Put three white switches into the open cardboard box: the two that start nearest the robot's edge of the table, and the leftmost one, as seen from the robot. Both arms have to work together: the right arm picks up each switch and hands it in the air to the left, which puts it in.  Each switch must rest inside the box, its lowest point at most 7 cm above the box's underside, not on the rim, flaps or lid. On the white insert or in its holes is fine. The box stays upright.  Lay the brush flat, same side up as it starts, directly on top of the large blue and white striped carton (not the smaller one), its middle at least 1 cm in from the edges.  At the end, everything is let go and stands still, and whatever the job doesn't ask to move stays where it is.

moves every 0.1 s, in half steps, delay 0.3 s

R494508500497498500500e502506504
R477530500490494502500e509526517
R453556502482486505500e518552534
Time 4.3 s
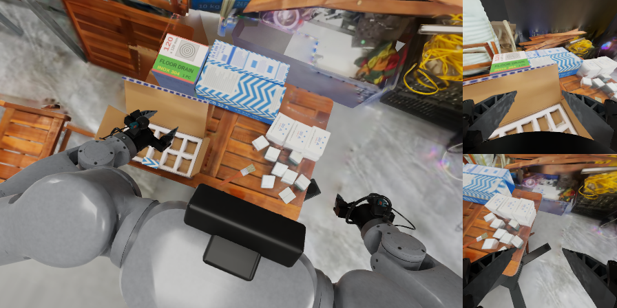C577 R590708266506583555599501488082e607595185 L454709323550559563579500439083e384615242

R428576506475478509500e522574555
R411586509469470506500e520590575
R398586511468462502500e513596593
R396576519467454499500e507594609
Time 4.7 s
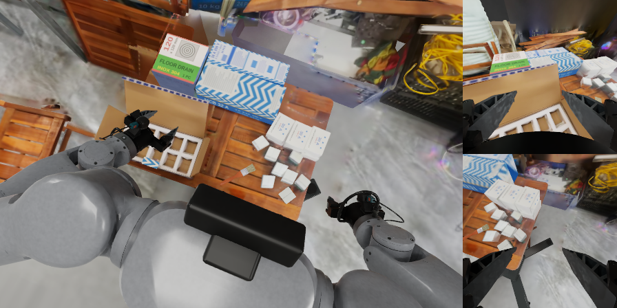C577 R582719265499590543600502497082e609604192 L454709323550559563579500439083e384615242

R401564522469450495500e494588616
R411550523474450492500e483576619
R424536524480452489500e476560612
R444522524483456486500e471546597
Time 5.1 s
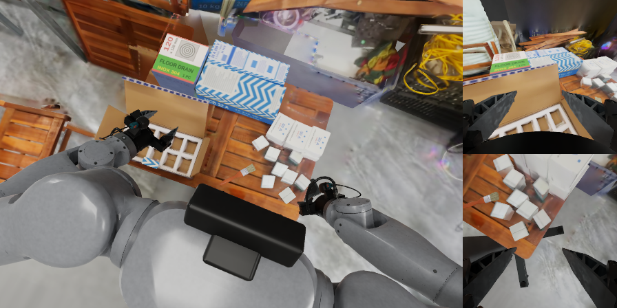C577 R564735264492598516596503526082e611620210 L454709323550559563579500439083e384615242

R458512524488466489500e473532577
R474506519496478493500e483516547
R490502510500490497500e492506520
hold
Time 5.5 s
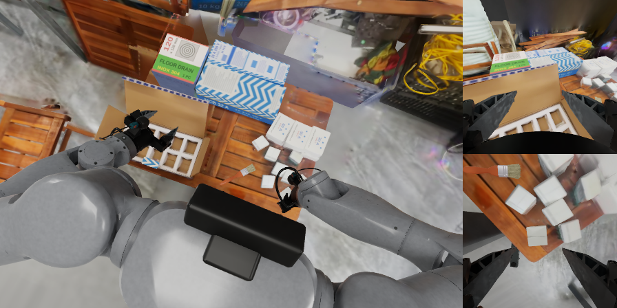C577 R552741267499600501584501554082e607630228 L454709323550559563579500439083e384615242

hold
hold
hold
R501512499500500500481 L510498496501504499487
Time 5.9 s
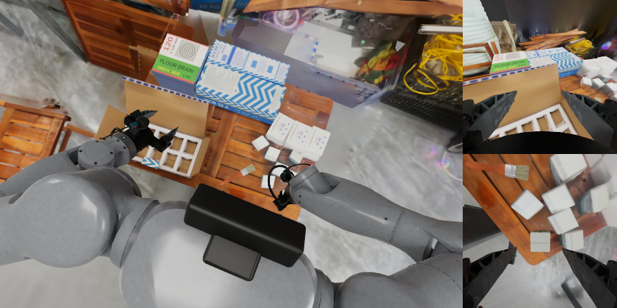C577 R551741269500600500582500557082e605632232 L454709323550559563579500439083e384615242

R503522497500500500481 L520498491503510497487
R503526494497498500489 L527498490504518496493
R501526496e492498528 L525498491506524494500e503510503
R499528499e492498531 L524498490506528494500e503514503
R502526504 L520498494506526494500
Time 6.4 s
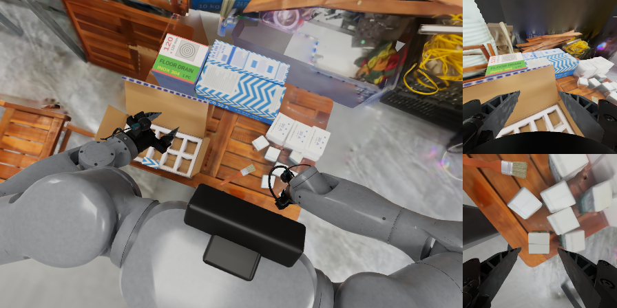C577 R552744268500600500582500558064e604633234 L458709322556557561574499433070e384615243

R499524501 L520498494506526494500
R499526499 L522500491507528493500
R497518497500500500460 L522500491507528493500
R497508497500500500460e496496518 L521500492506526494500
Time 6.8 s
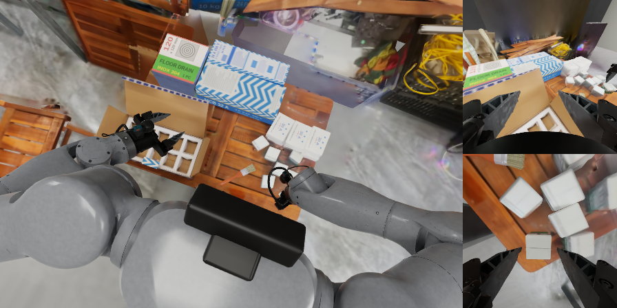C577 R552750268500600500582500558063e603633238 L463708319570551550559498419070e384617247

R499502499500500500460e499490518 L524498492506528494500
R500502500500498500460 L524498492506528494500
R500502500500500500460 L522498494507528493500e506520525
R500502500500500500460 L522498491507528493500e508524524
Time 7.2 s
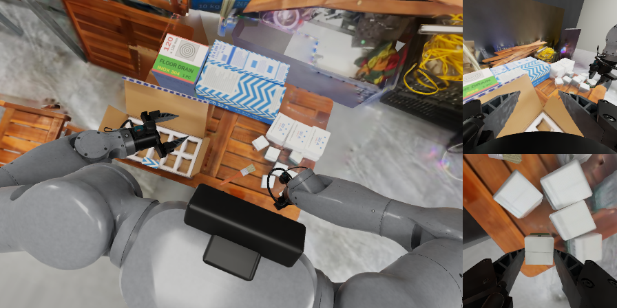C577 R552752268500600500582500558043e602634239 L468707316582545536541499409070e384619253

R500494500 L521498495507526493500
R500486500 L524498495507528493500
R499480499 L524498495508528494500
R500480500e506482511 L523496497508524494500
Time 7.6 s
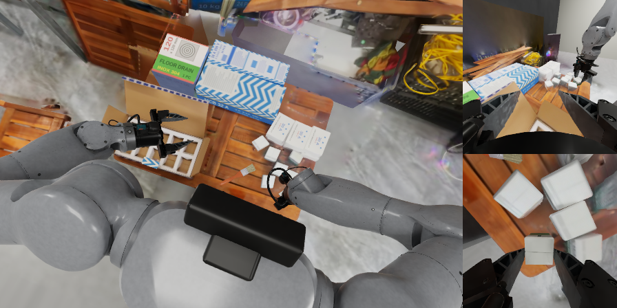C577 R552752268500600500582500558043e602633240 L473707314589540522524501403070e385622258

R501488501e503484514 L514498500504514496500
R502488504 L513498498504514496500
R497486503 L515494495504518496500
R500488500 L514494500504516496500
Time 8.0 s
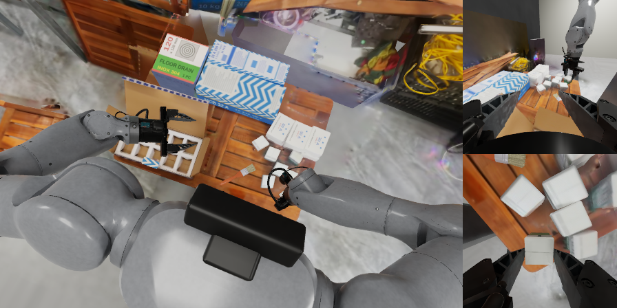C577 R552749268500600500582500558043e603631241 L478706312594535506505505400070e388627263

R501486501 L517490497506520494500
R500482500 L520488494507526493500
R499480501e504480510 L520484497507526493500
R500480503e505478513 L520482500507524493500
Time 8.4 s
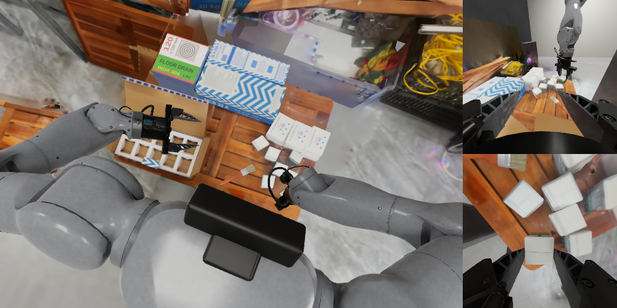C577 R552747268500600500582500558043e604629241 L480705310595532495493507401070e390631265

R500478506 L521480498504518493500
R500478503 L521482498503512494500
R501488499 L511490497501506499500
R500496500 L504496501
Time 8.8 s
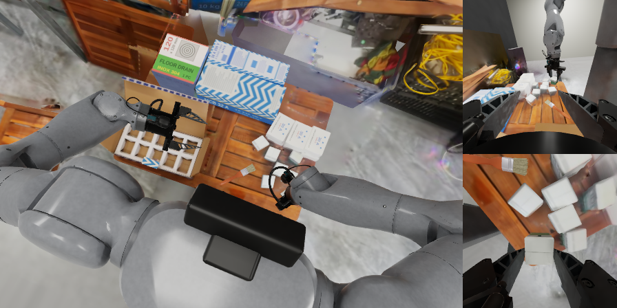C577 R552742268500600500582500558042e605626242 L484701308594527478473513404070e393635269

hold
hold
hold
hold
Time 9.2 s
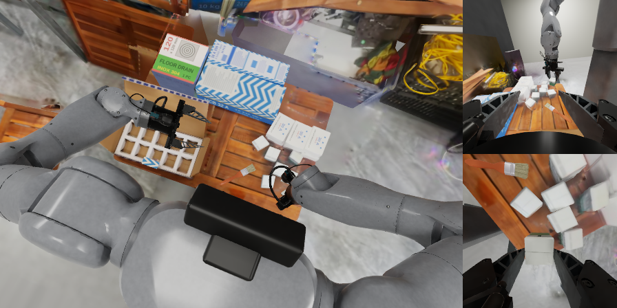C577 R552741268500600500582500558042e605625241 L486700308593527475471513405070e394636270

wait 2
R492498503500502503490e499504499
R465496511502508510490e496512499
R430490519500516520490e493522496
R399480528501522531490e489532495
R378468541502528538490e486538489
R368456548501532542490e483544486
R363442557498536548490e478548482
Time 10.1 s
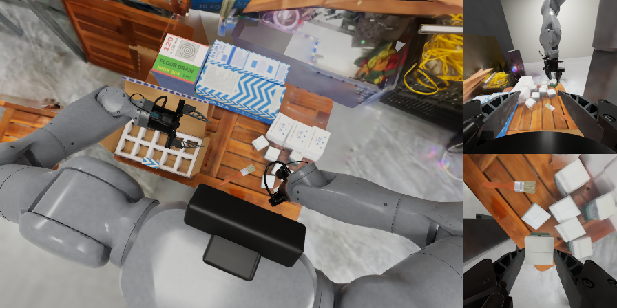C577 R539738272486599501587512549042e604629240 L486700308593527475471513405070e394636270

R371430565498540551490e478550476
R390422572498542551490e478548474
R410418571497542550490e478544471
R434420572497540544490e478540471
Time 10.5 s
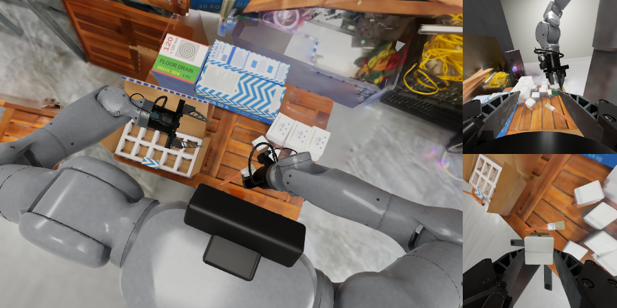C577 R512726284455589509588542525042e600637237 L486700308593527475471513405070e394636270

R455426567497536538490e480536472
R473438557496530533490e482528475
R487454543498524526490e487520479
R495474526499514516490e491512486
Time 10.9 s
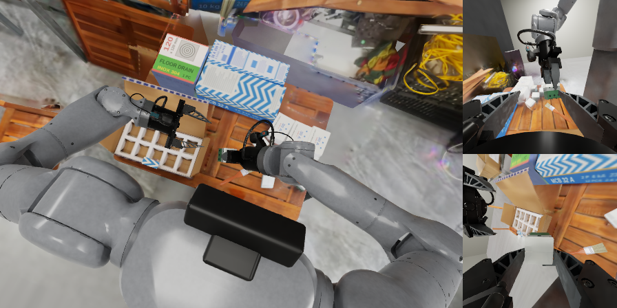C577 R497709300434571524573568500042e596645232 L486700308593527475471513405070e394636270

R497492509500506506490e496506496
hold
hold
hold
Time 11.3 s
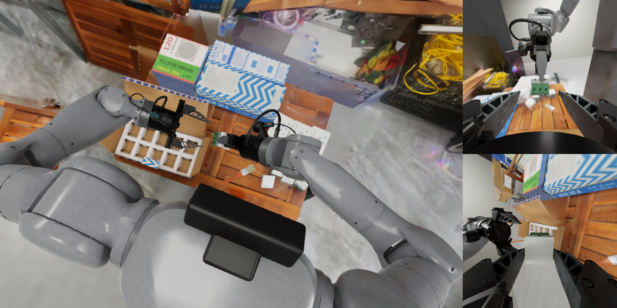C577 R496702306429563531564577491042e594648229 L486700308593527475471513405070e394636270

hold
L511504497
L521506495
L528504494
L528504497
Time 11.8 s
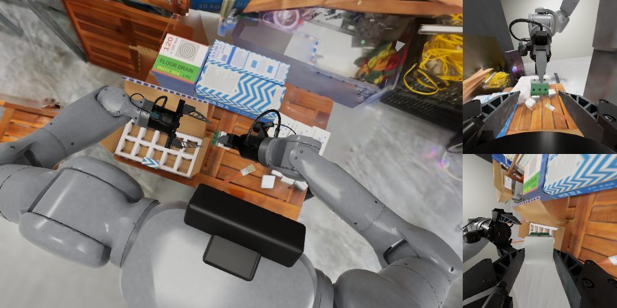C577 R496703306429563531564577491042e594648229 L486701308593528475471513405070e394637270

L528504497
L528504497
L528504494
L528504494
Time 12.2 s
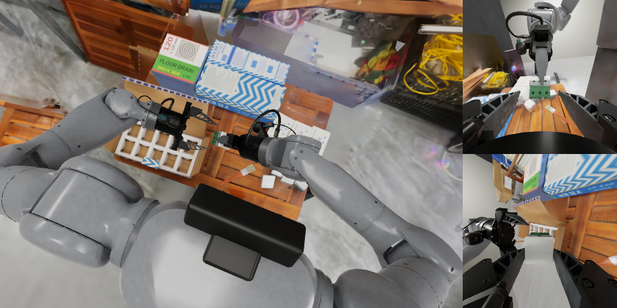C577 R496703306429563531564577491042e594648229 L492702307593528475471513405070e396640270

L524504495500500497487
L521502498500500497487
L511502500500498500460
L506502503500498500460
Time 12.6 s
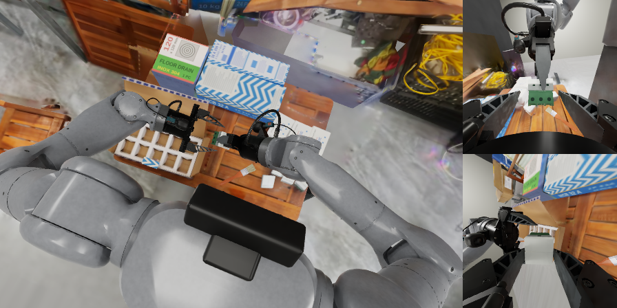C577 R496703306429563531564577491042e594648229 L497703306593527475471513405064e398642270

L503500500500500500460
L503500503500498500463
L502500504500498500463
R497498497 L502498504499498499463
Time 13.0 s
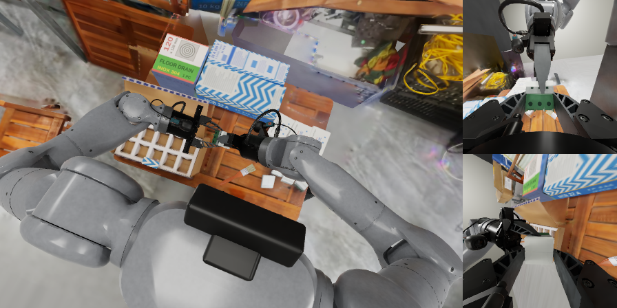C577 R496703306429563532564577491042e594648229 L498704305593527475470513405038e399644270

R497498497499498501527
R499496499500498500527 L502498504
R501498501500500500522 L502498504
R506500506501502499505
R506502506
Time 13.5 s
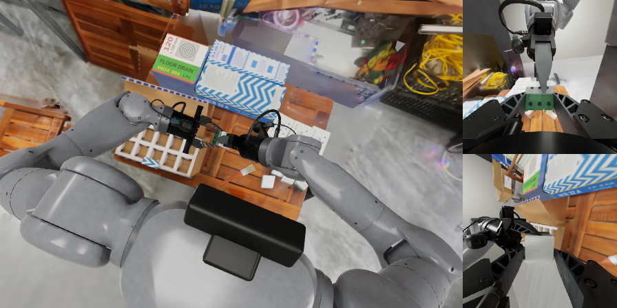C577 R495702305428562530563577492063e594648229 L498704305593527475471513405038e399644270

R506502506
R511496503
R517492500
R520492502
R523490500 L493494504
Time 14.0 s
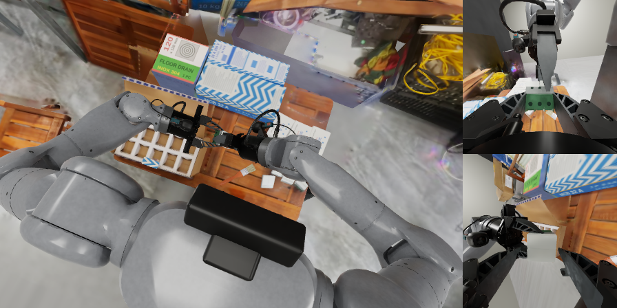C577 R495702305428562530563577492068e595648228 L498703306593527475471513405038e399644270

R525486499 L485486507
R528486499 L480482506
R528486499 L480480506
R527486498 L480482506
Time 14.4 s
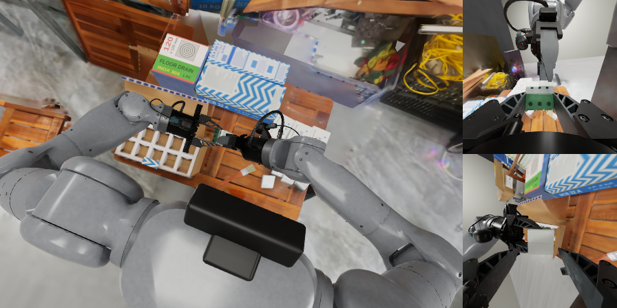C577 R498699303428562530563577492068e597646227 L497702307593526476472513405038e398643270

R525486499 L480482506
R520492502 L490488502
R511498505 L496496499
R507500507
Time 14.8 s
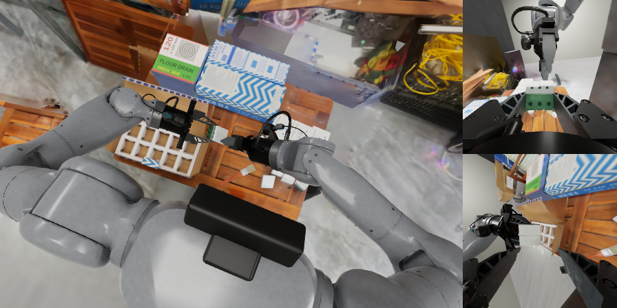C577 R502696302428562530563577492068e599643224 L493698308593526476472513405038e396639270

R506500506
R506500506
R506500506
R507502507
R507502507
R506502506
R506502506
R506502506
R504500504
R504500504
R504500504
R503500503
R503500503
hold
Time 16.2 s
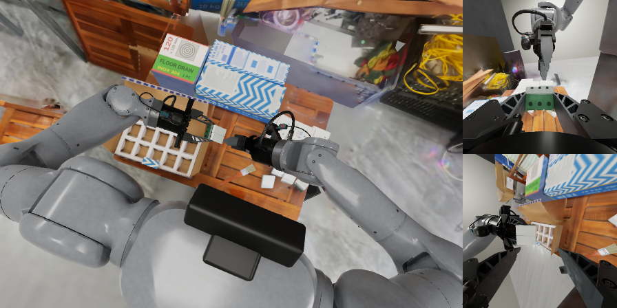C577 R503696302428563531564577492068e600642224 L493698308593527476471513405038e395638270

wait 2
L493520496500500508490e499498501
L469572489499500533490e494492500
L432630482500498558490e492486500
L398654482503498572490e487480502
L374650487509498575490e489478503
L377618498513498562490e490480502
L414570498509500539490e493486502
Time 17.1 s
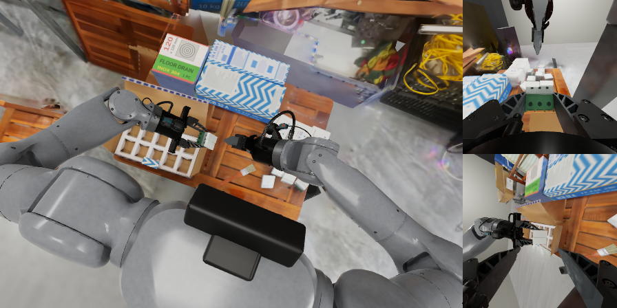C577 R503696302429563531564577492068e600642224 L479721306577560477469503405038e393635271

L463528498503500517490e497494500
L491506497
hold
hold
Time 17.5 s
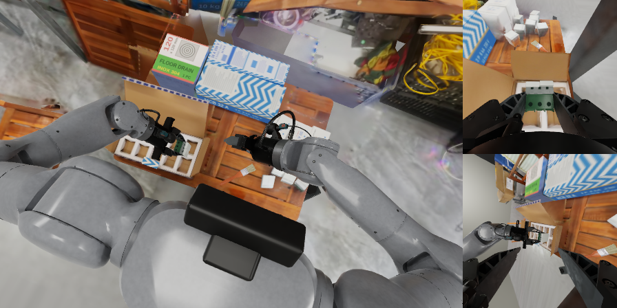C577 R503696302429563531564577492068e600642224 L462737306555582483470500405038e392633271

hold
L499514499
L499526499
L500520500
L501518501
L500526503
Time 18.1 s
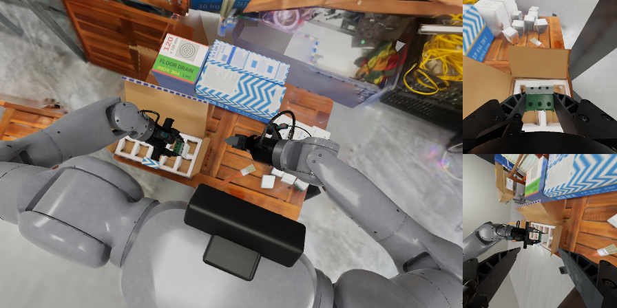C577 R503696302429563531564577492068e600642224 L461740306554582482469500405038e392634271

L501520501
L501518501
L500522503
L500518500500500500526
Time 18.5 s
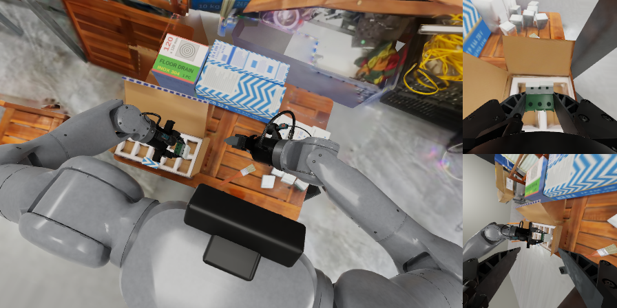C577 R503696302429563531564577492068e600642224 L462744306555582482470500405038e394637270

L501508501500500500526
L500502503500500500521
hold
hold
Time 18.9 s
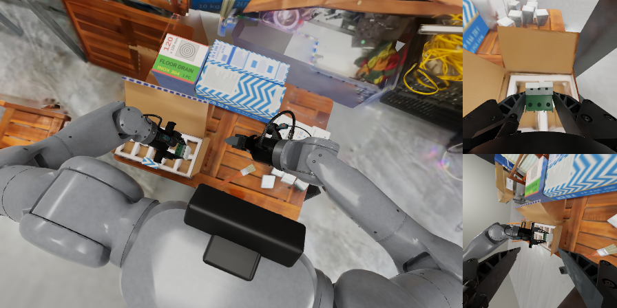C577 R503696302429563531564577492068e600642224 L462746306555582482469500405059e396640270

hold
L501490501
L500478500
L500470500
L499472501
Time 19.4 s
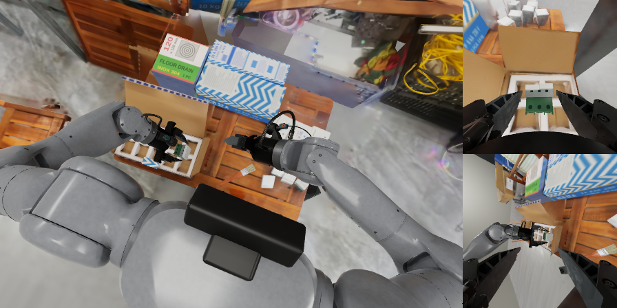C577 R503696302429563531564577492068e600642224 L462746306555582482469500405062e395639270

L500472500
L499470501
L499470501
L499472501
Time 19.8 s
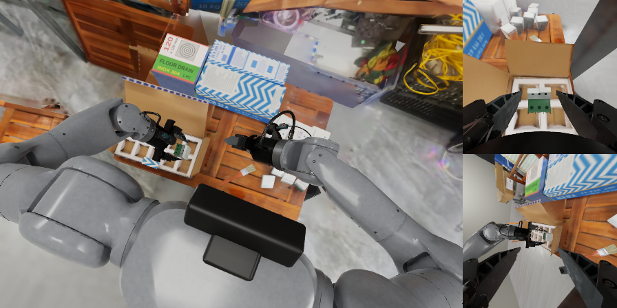C577 R503696302429563531564577492068e600642224 L462740306555582482469500405062e393635271

L499484499
L499494499
hold
hold
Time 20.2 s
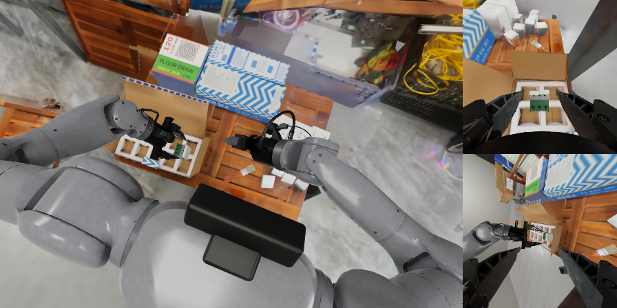C577 R503696302429563531564577492068e600642224 L462735306555582482469500405062e391631271

hold
R503514497496500496500e499500507
R507550487490500485500e496502518
R514592471482498469500e492502534
R529624453474494455500e488502550
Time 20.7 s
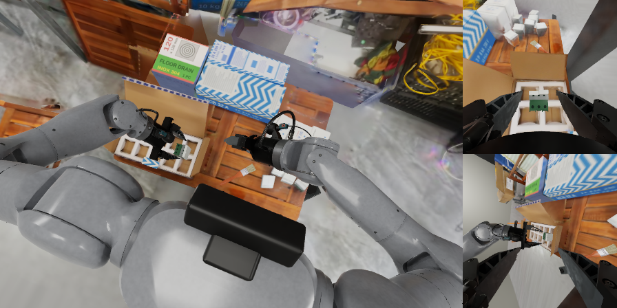C577 R504697302430564530565576491068e600642225 L462735306555582482469500405062e391630271

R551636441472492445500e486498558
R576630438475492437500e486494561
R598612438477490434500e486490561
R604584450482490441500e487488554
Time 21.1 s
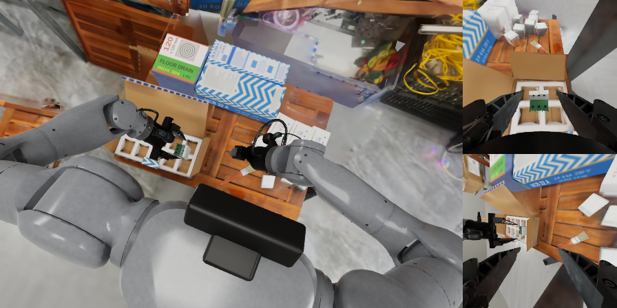C577 R511721293453587516585549481068e598642233 L462735306555582482469500405062e391630271

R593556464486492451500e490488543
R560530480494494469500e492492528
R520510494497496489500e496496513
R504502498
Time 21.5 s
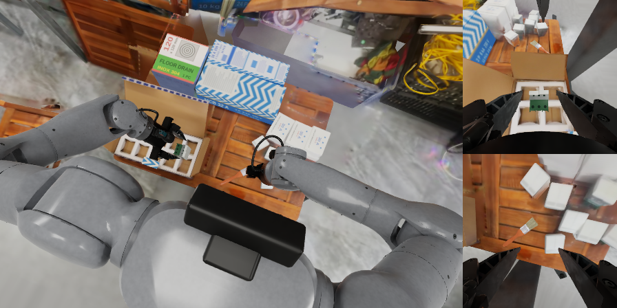C577 R533740281495600501598505482068e596641242 L462735306555582482469500405062e391630271

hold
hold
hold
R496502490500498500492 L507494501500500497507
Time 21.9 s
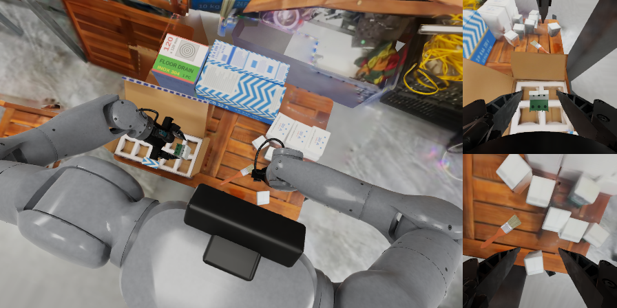C577 R536741281500600500599500484068e595640245 L462735306555582482469500405062e391630271

R493502482500496500492 L513488501500500497508
R489504471500494500495 L513484501498500493500
R492504470500492500500 L513484501498500490500
R491504469499492501500 L510486501500500489500
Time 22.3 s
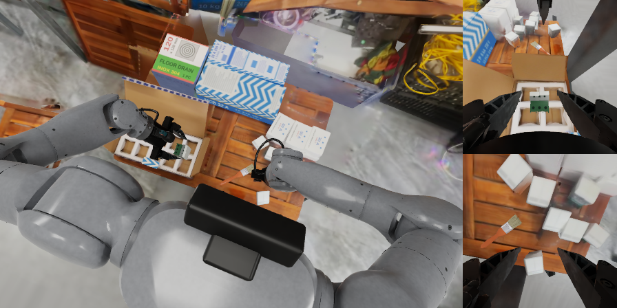C577 R535741280500600500599500485063e595640244 L462734306555581482470500405067e391630271

R491502472499492501500 L510486501498502487500
R492502470500492500500 L509488503498500487500
R491504469499490499500 L514486505500500489500
R491504469497492500500 L514486503500500489500
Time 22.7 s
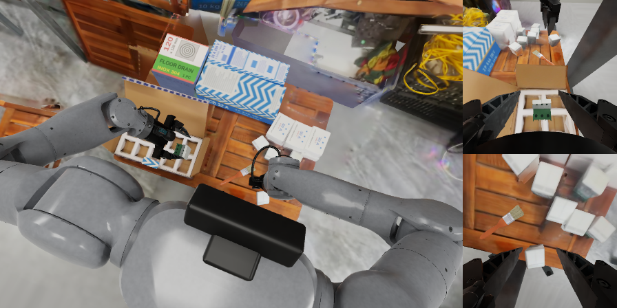C577 R533741275500600500600500490061e596640243 L466730306562576481469502405070e390630271

R488504472499492501500 L513486501498500487500
R491508475500490500500 L511486503498500487500
R492514476500490500500 L511486503498500487500
R494520483499494501500 L513486504498500487500
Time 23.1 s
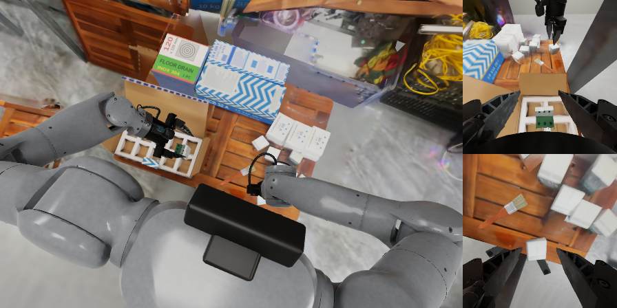C577 R532742270500600500600500496061e596641242 L469727306569569480469504405070e391631271

R497526492 L513486504498500487500
R500528497 L514486505498500487500
R498526496 L513486507498500487500
R497526494 L514486505498500487500
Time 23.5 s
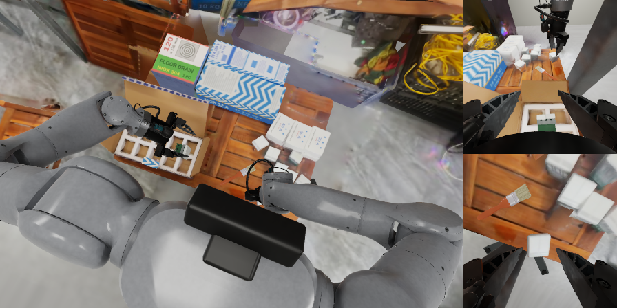C577 R531746267500600501600500501061e595642242 L472723306576562479469506405070e391632270

R497526494 L513486504498500487500
R498518496500498500460 L513486504498500487500
R498510496500498500460 L513486504500500489500
R498504496499500499460 L514486503500502486500
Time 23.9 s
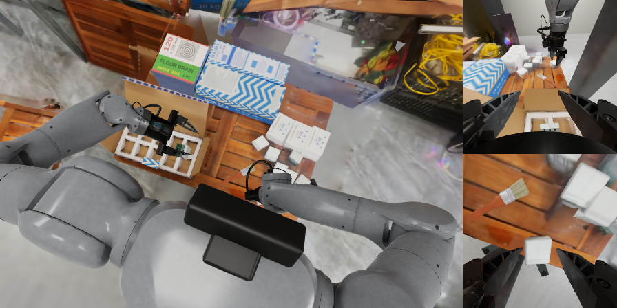C577 R531751267500600500600500501061e593644242 L475720307581554478469507405070e392634270

R498502496497500500460 L514486503500502486500
R498502496499500501460 L514488503498500487500
R498504496500500500460 L516486501498500487500
R498492496 L514486503498500487500
